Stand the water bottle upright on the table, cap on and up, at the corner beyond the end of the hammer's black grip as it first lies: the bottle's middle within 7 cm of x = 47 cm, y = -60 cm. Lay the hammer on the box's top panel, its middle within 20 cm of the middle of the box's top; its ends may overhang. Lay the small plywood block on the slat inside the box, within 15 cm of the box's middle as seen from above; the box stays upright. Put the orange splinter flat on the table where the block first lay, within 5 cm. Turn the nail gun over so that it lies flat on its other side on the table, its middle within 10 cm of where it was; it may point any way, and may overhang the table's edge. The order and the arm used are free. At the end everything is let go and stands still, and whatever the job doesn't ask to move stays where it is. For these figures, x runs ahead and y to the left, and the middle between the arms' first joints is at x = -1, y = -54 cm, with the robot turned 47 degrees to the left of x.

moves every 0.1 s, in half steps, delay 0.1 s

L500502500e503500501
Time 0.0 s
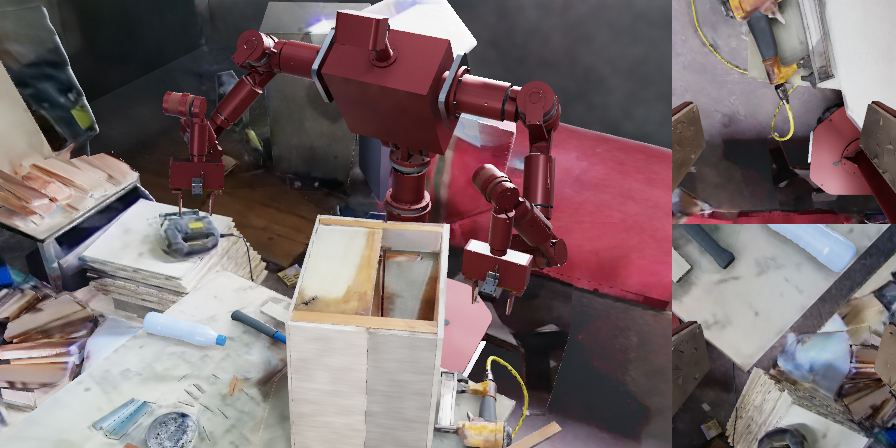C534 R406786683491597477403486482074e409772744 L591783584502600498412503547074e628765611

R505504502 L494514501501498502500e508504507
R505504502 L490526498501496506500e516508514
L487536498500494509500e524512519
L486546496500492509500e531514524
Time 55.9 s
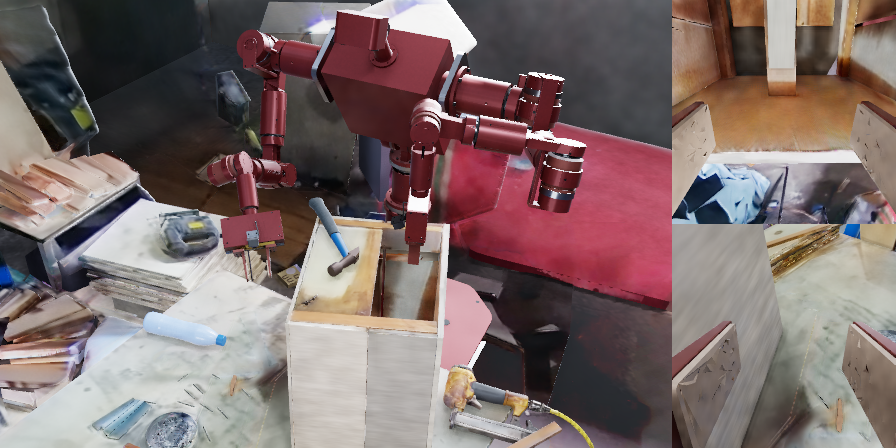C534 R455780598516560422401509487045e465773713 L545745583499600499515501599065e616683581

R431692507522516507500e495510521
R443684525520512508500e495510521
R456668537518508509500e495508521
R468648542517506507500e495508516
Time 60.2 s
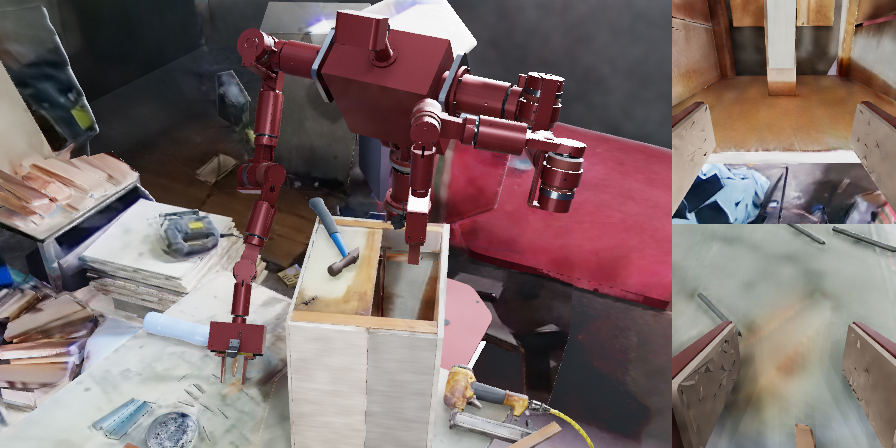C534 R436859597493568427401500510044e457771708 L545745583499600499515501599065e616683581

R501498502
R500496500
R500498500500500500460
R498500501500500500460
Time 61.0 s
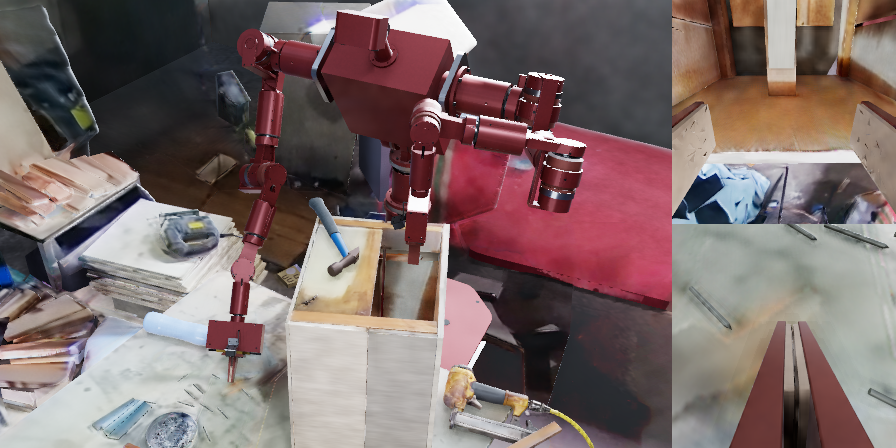C534 R435859598492569428401500510000e460771710 L545745583499600499515501599065e616683581

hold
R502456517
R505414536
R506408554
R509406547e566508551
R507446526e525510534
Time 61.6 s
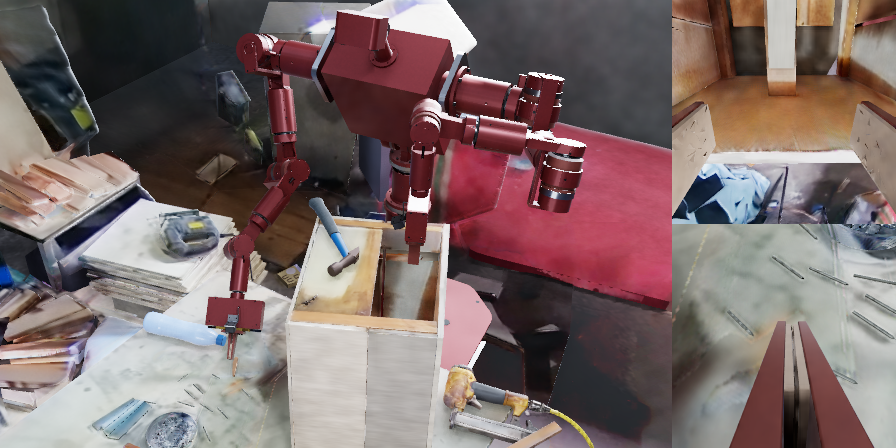C534 R436841604493568427401500510000e474772717 L545745583499600499515501599065e616683581

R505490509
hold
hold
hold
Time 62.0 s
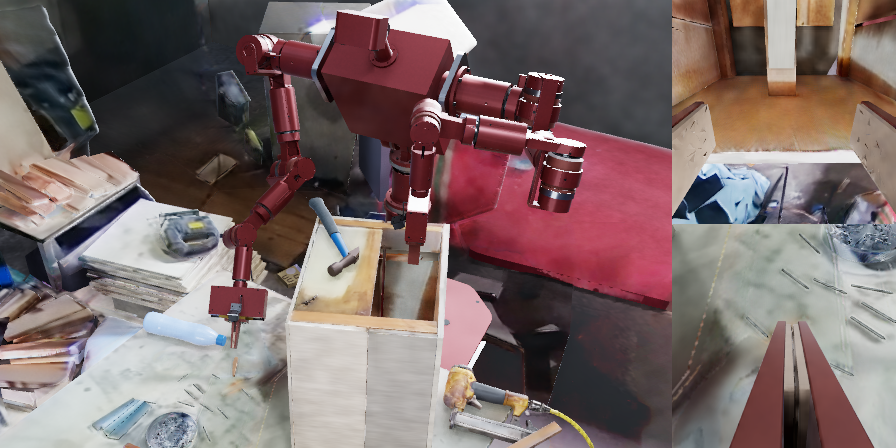C534 R438837606493568427400501510000e477773720 L545745583499600499515501599065e616683581

R500500500500500500540
R500500500500500500540
R500500500500500500524
hold
hold
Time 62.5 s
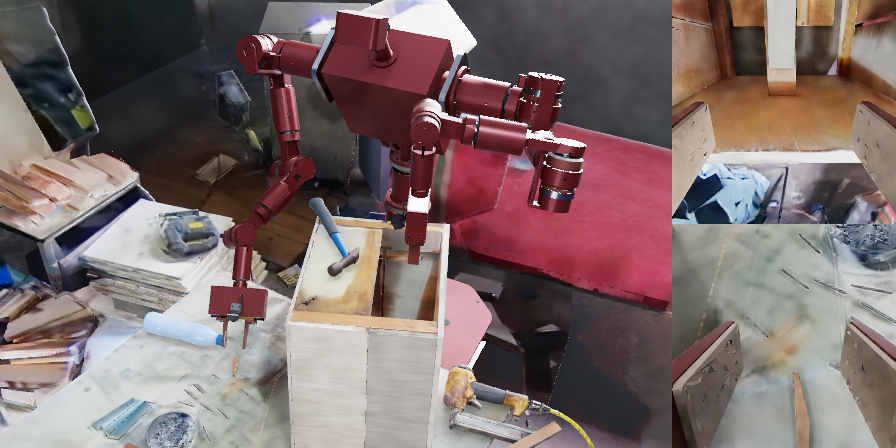C534 R438837606493568427400501510043e477773720 L545745583499600499515501599065e616683581

hold
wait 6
R499516503504498500500e493500495
R497550511517496498500e474498480
R492582520530494498500e454496465
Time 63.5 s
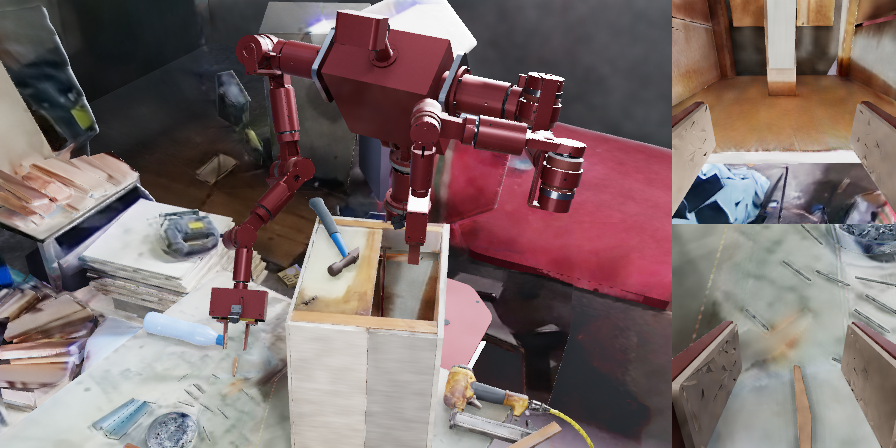C534 R438839606494570428400501509043e477773720 L545745583499600499515501599065e616683581

R487590527536492499500e445492457
R485576528531492499500e450490461
R490544519520494499500e465492473
R495516507507498501500e485496490
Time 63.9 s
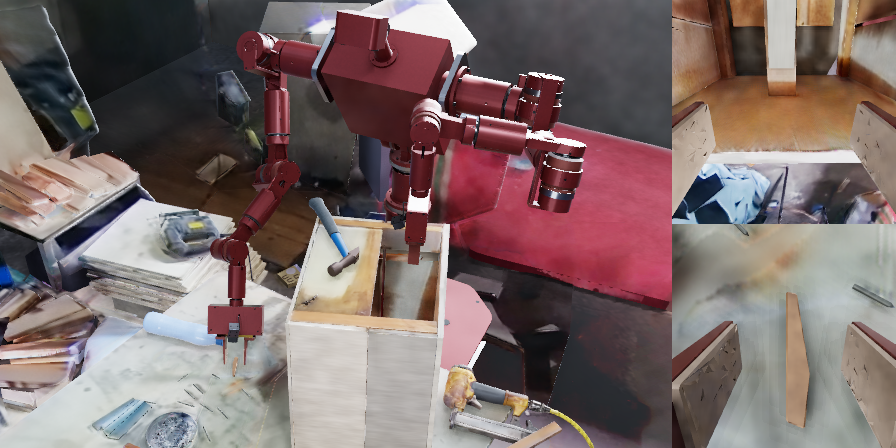C534 R436857612499585448400501503043e467771712 L545745583499600499515501599065e616683581

hold
hold
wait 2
R499502498
R500504500
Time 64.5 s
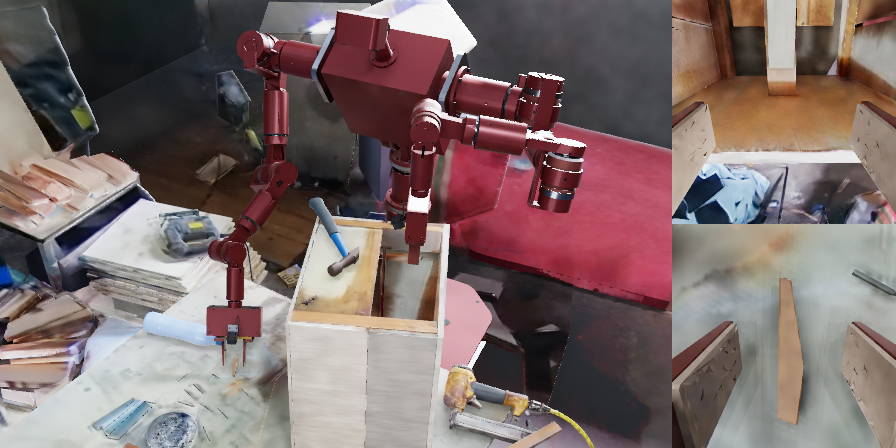C534 R436858613499586449400500503043e465771711 L545745583499600499515501599065e616683581

R498504501
R500504500
R500506500e483508507
R500506500e481508508
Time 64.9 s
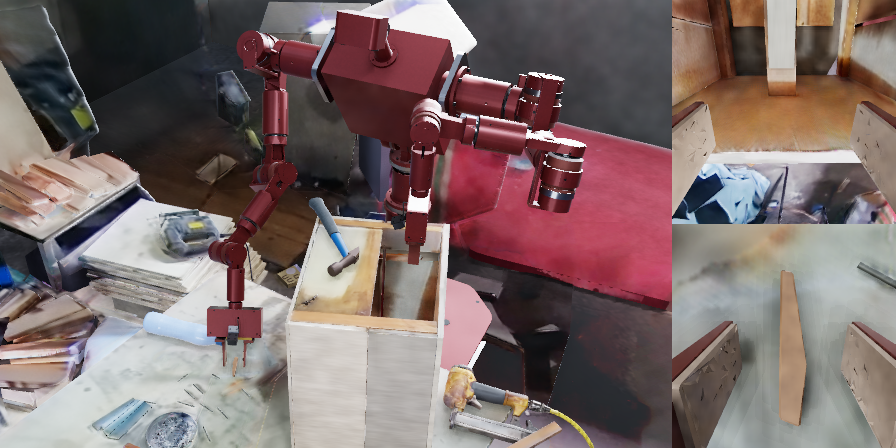C534 R436859613499586449400500503043e465771711 L545745583499600499515501599065e616683581

R500500500
R500500500
hold
hold
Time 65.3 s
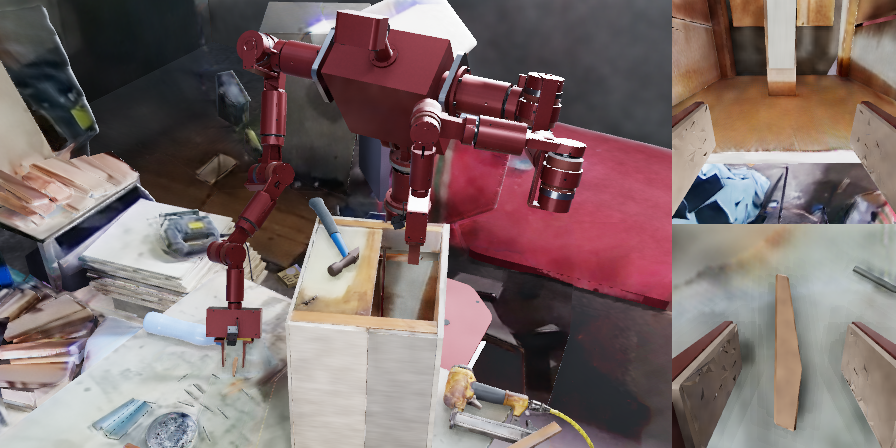C534 R435859612498586449400500504043e463772712 L545745583499600499515501599065e616683581

R500498500
R500496500
R500496500500500500460
R500498500500500500460
R500500500500500500481
R500500500500500500490
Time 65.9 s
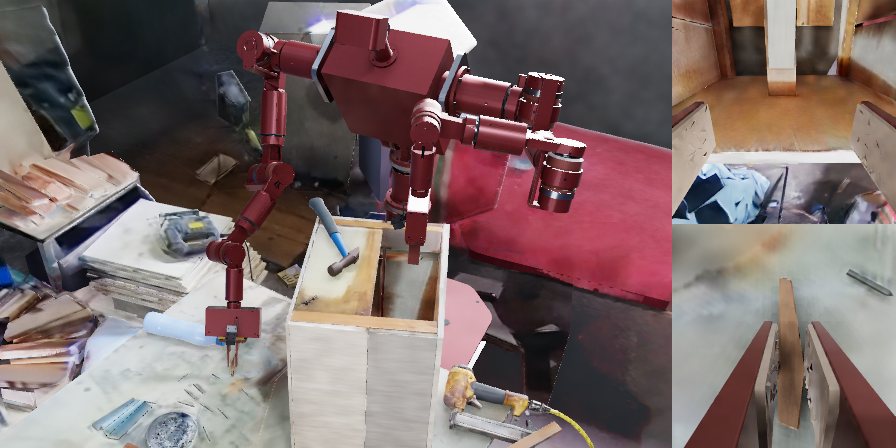C534 R435859612498586449400500504010e463772712 L545745583499600499515501599065e616683581

R500500500500500500490
R500500500500500500490
R500458518
R503414535
R506404542e535518549
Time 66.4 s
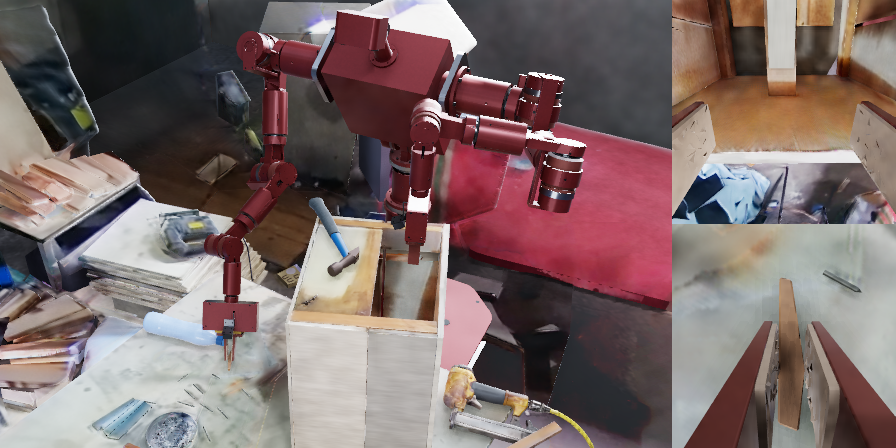C534 R433852615497586449400500505010e466773715 L545745583499600499515501599065e616683581

R506404542e516520548
R502446526
R502488508
hold
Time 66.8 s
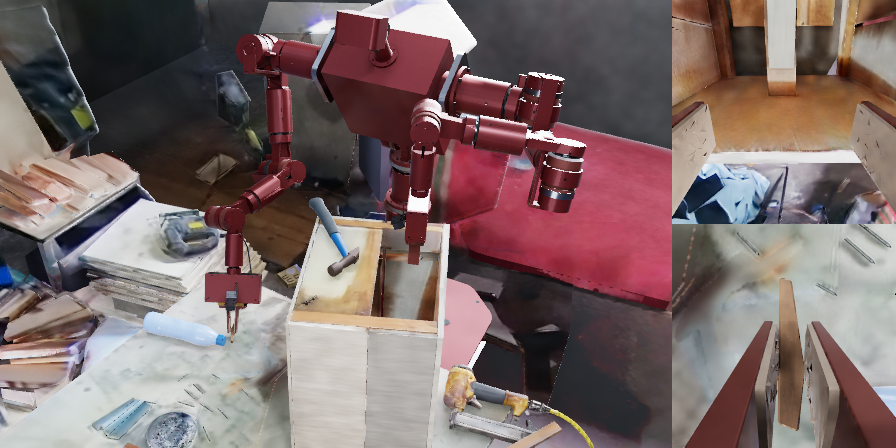C534 R435837621498586449400500504010e471776722 L545745583499600499515501599065e616683581

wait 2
R508510516500494500490e501506515
R535538554502480504490e503520557
R572566602502464504490e509530606
R608578640503452501490e514528642
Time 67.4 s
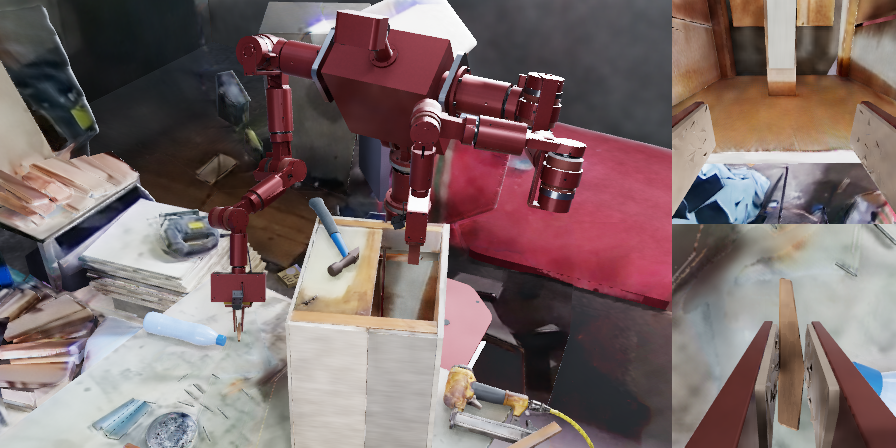C534 R438840626500586449400499497010e471777727 L545745583499600499515501599065e616683581

R627570655502448499490e514516651
R622550641500454496490e513504636
R585528596502472495490e508496588
R535510540501490497490e503498535
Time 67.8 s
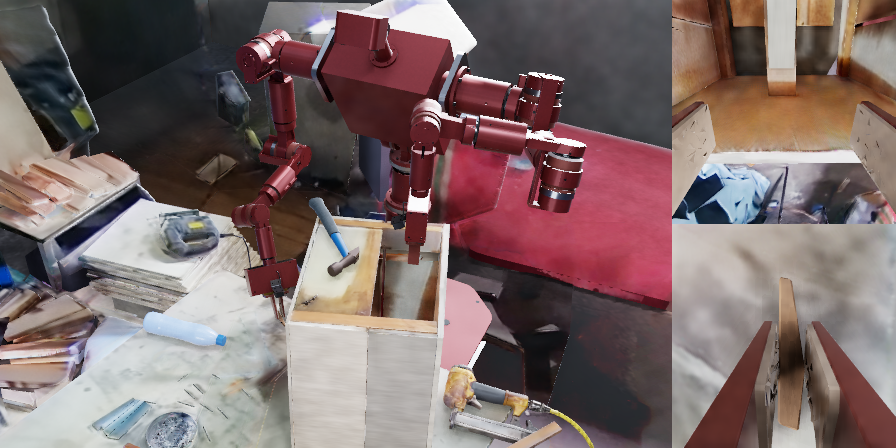C534 R465855657520586454409500460010e474781757 L545745583499600499515501599065e616683581

R506502508
hold
hold
hold
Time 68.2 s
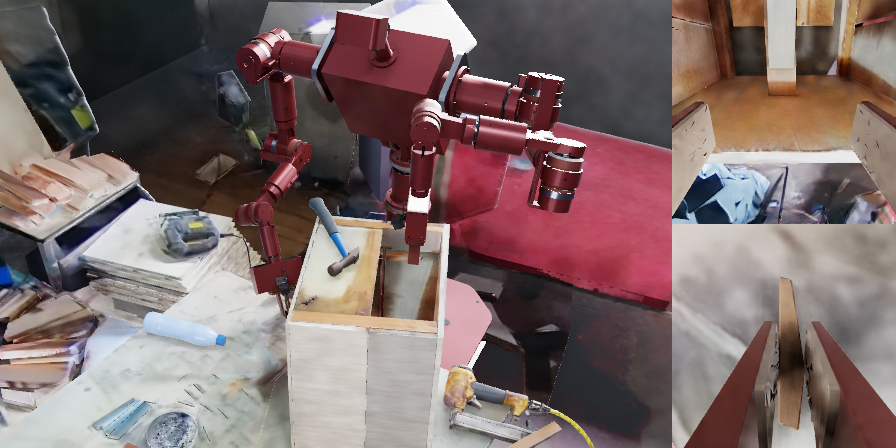C534 R467855660522586454409500458010e474781761 L545745583499600499515501599065e616683581

R500510500
R500524500
R500516500
R499504498500500500524
R500500500500500500524
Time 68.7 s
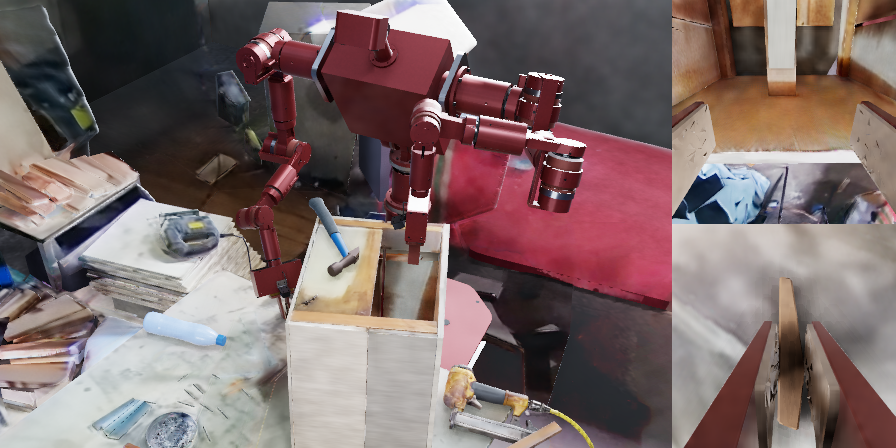C534 R468858660522586454409501457010e474781761 L545745583499600499515501599065e616683581

R500500500500500500509
hold
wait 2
R497462499500498500500
R495426498500496500500
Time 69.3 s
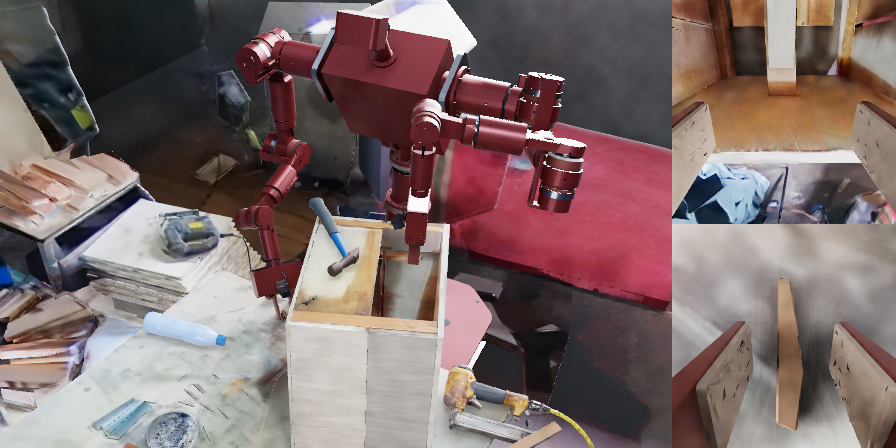C534 R467857660522586454410500457033e473781760 L545745583499600499515501599065e616683581

R482424496500484500514
R471434493500474500514
R460440489499472503517
R463444490500472500513
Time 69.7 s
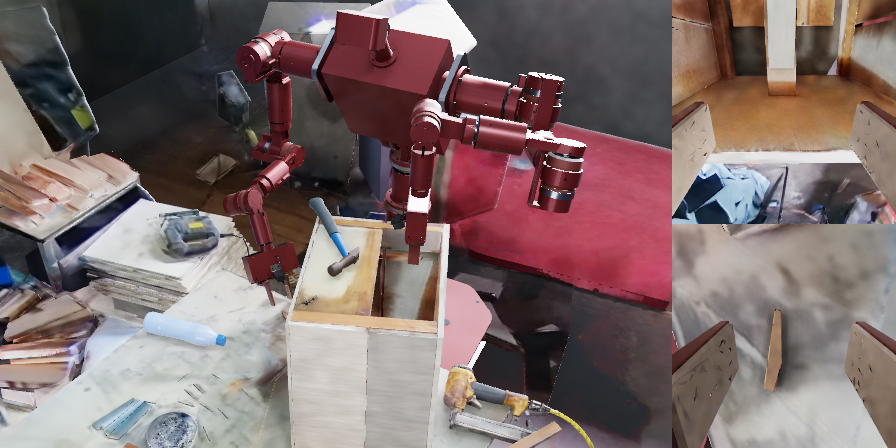C534 R464842659528586458417500445051e467783757 L545745583499600499515501599065e616683581

R462446488500472500517
R460446489500470500514
R476468493500484500500
R491490496
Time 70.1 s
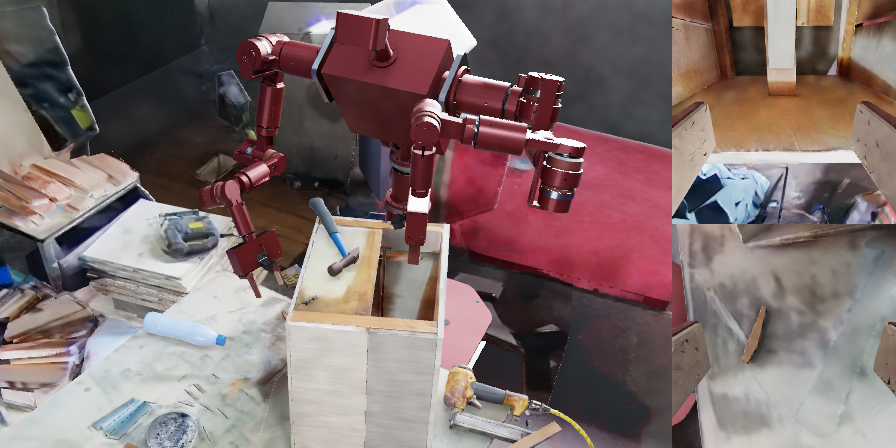C534 R456831657536586464429500429073e455784749 L545745583499600499515501599065e616683581

hold
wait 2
R492504498500498504500e498500496
R468514492500496513500e494500485
R439526483504492525500e490498469
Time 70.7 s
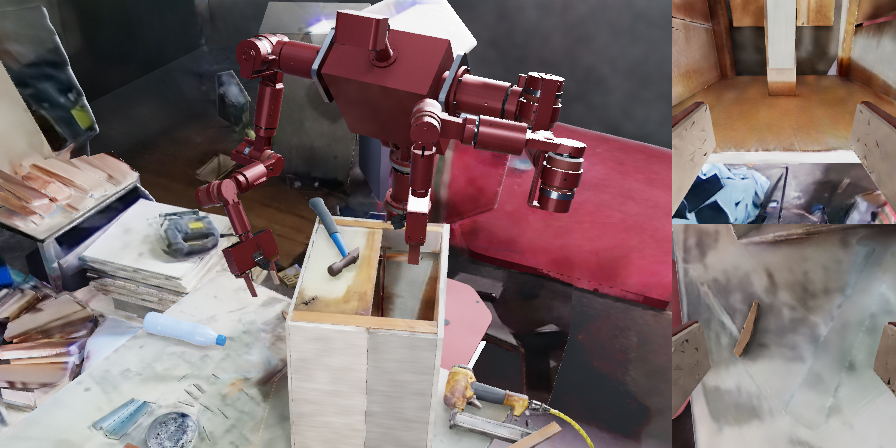C534 R455831657535587465430500429073e454784748 L545745583499600499515501599065e616683581

R411528473507488535500e483494450
R390526468509484543500e481492442
R376518471512482548500e479488439
R371508471515482549500e480486436
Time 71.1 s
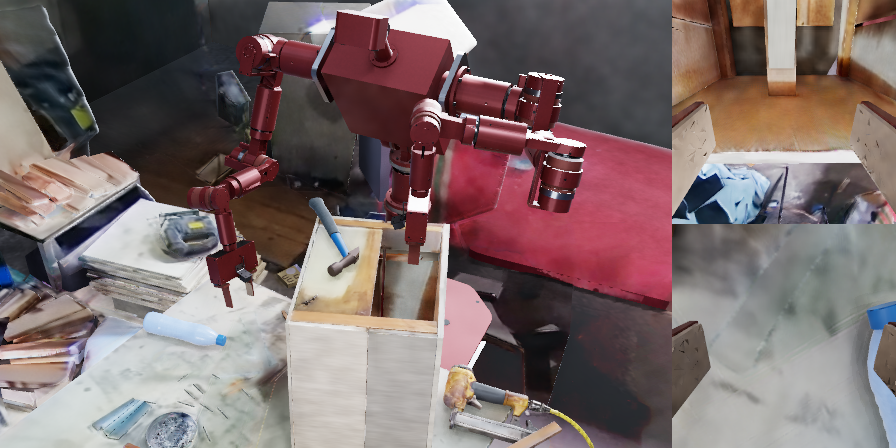C534 R437837653515595472439487422073e450783739 L545745583499600499515501599065e616683581

R373496474515480546500e480482436
R383486480517480541500e481482442
R399480485517484536500e483482450
R425480487512488527500e488486464
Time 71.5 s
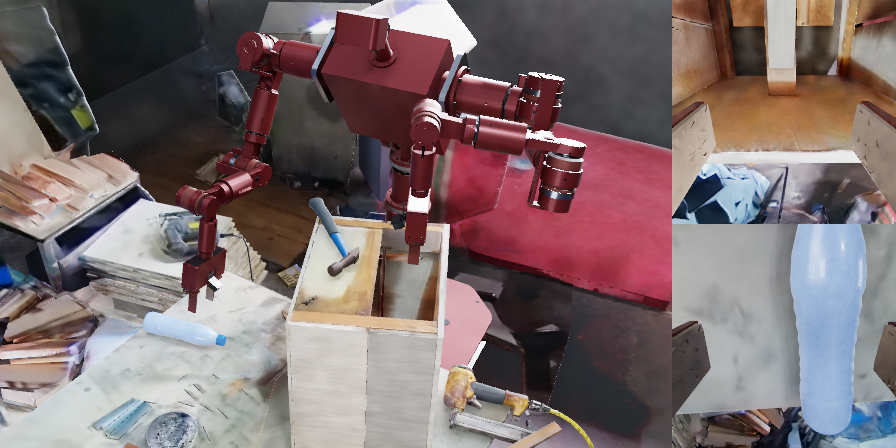C534 R408837648483597485459479411073e446779726 L545745583499600499515501599065e616683581

R457486491507494517500e493490479
R484492495503498505500e497496490
R497498499
hold
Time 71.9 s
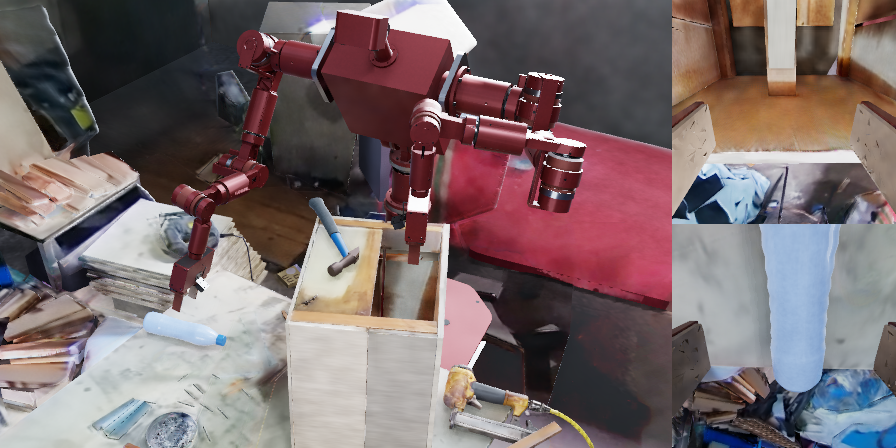C534 R400835646473596489465479409073e444778721 L545745583499600499515501599065e616683581

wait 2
R496510497
R493522495
R492526493
R493526495
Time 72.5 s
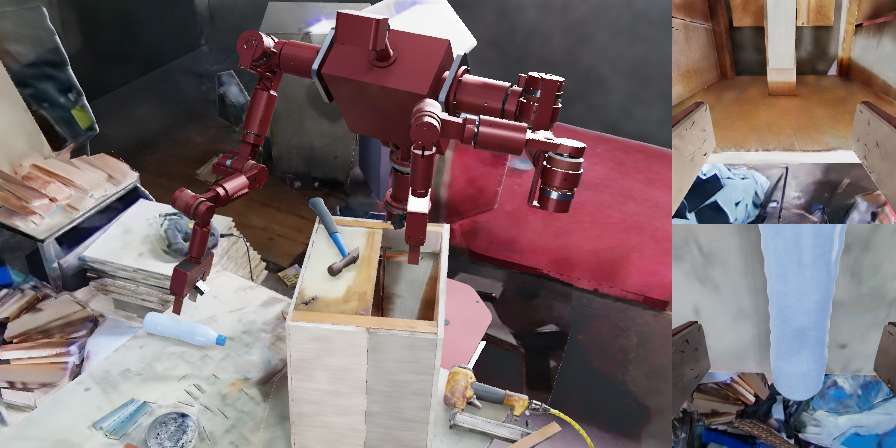C534 R400838646474596489466480408073e444777721 L545745583499600499515501599065e616683581

R493526495500498500500
R493526495
R492526493e507496492
R495516496e511498492
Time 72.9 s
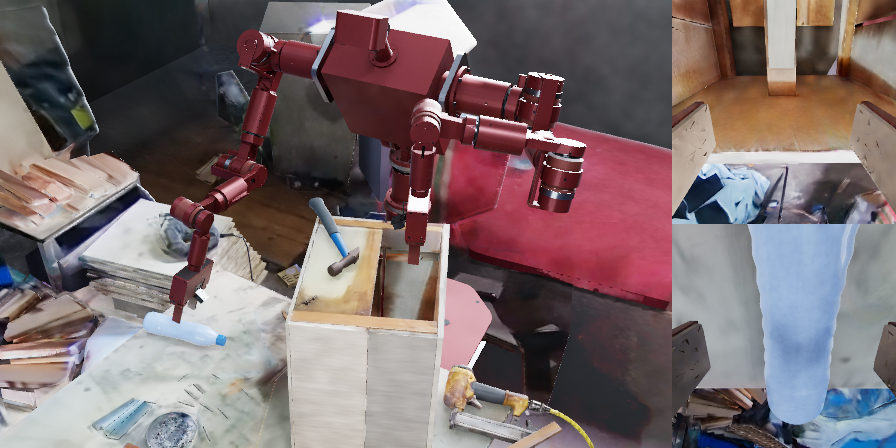C534 R399843644474596489467480408073e444777720 L545745583499600499515501599065e616683581

R495516496500498500500
R494524494
R493528495
R493526495
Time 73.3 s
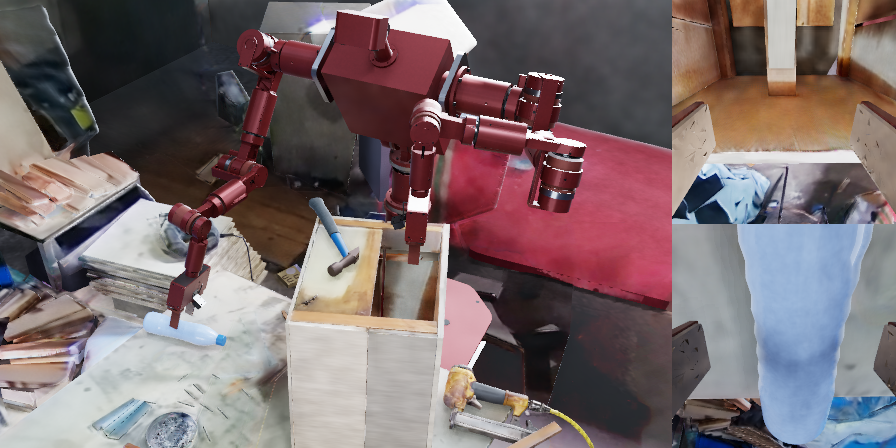C534 R397848643474596489467480408073e444776719 L545745583499600499515501599065e616683581

R491526496
R490526494500498500500
R492526493
R495516496e507496492
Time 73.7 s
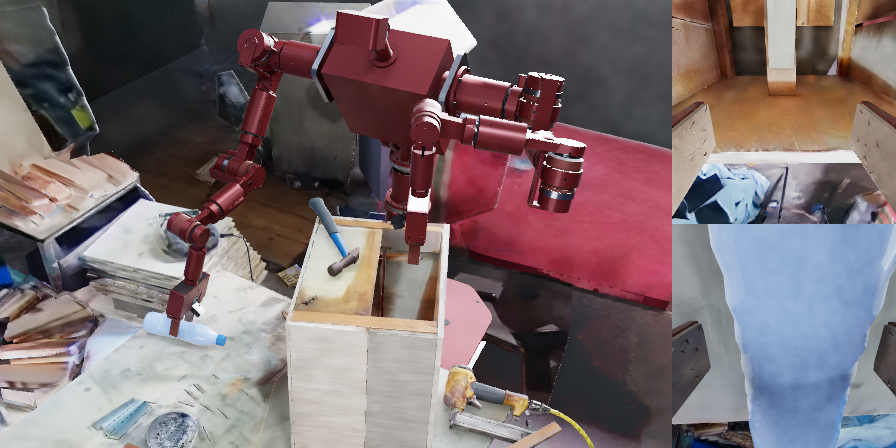C534 R396854642474596488468480407073e443775717 L545745583499600499515501599065e616683581

R497504499498500501460e511498494
R500500500498500501460
R502500499500500500460
R500500500500500500460
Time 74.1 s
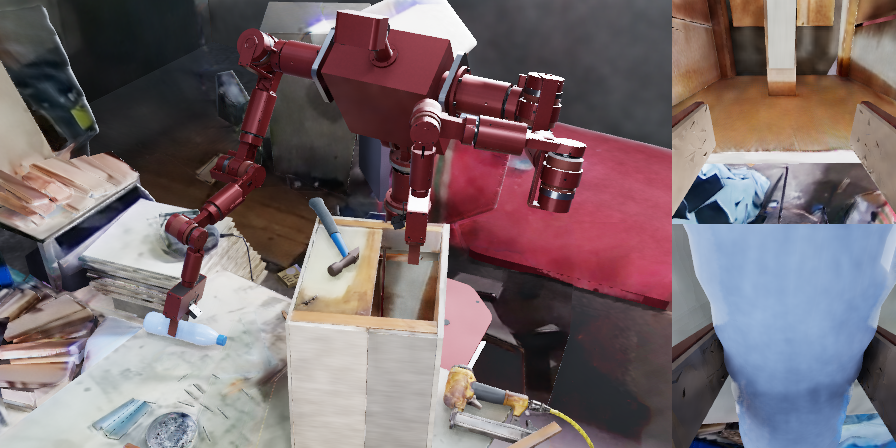C534 R394855642473595488468479408053e443775716 L545745583499600499515501599065e616683581

R500500500500500500460
R500500500500500500460
R504460507495502496490
R507420514493504490490
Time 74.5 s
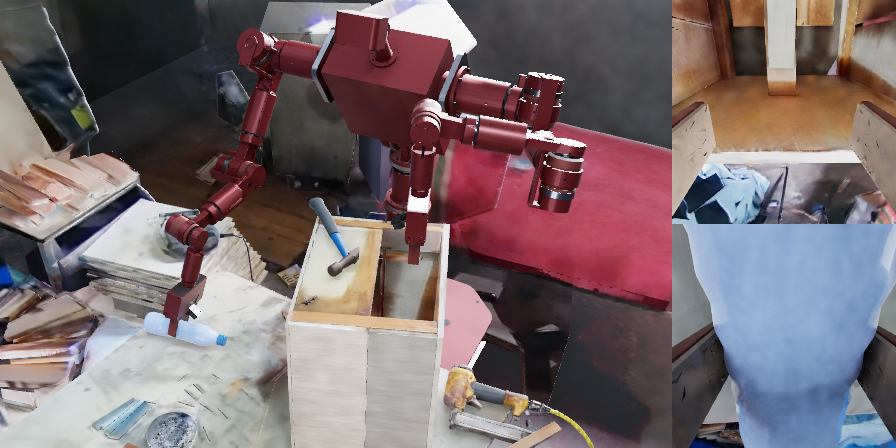C534 R394855642473595488468479408053e443775716 L545745583499600499515501599065e616683581

R514422527485510485490
R520438537480512479490
R523446544481512476490
R520444542479514477490
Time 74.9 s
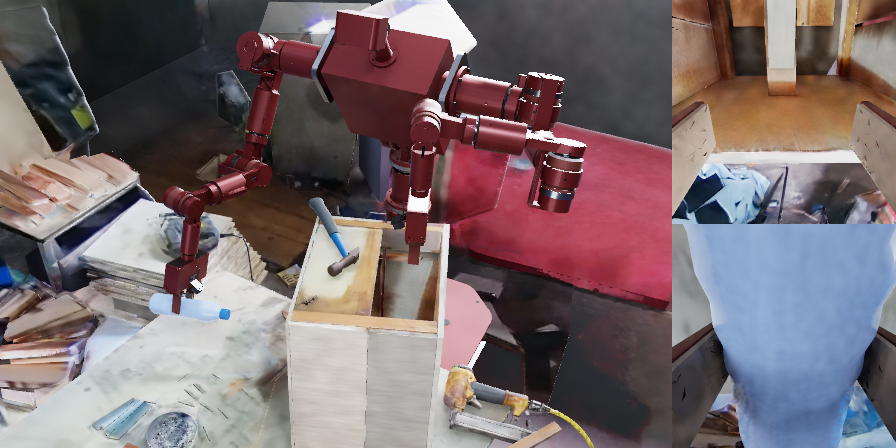C534 R399838647485596477459473413053e447779725 L545745583499600499515501599065e616683581

R520444542478514475490
R520444542478514475490
R519444540479514477490
R520444542479514477490
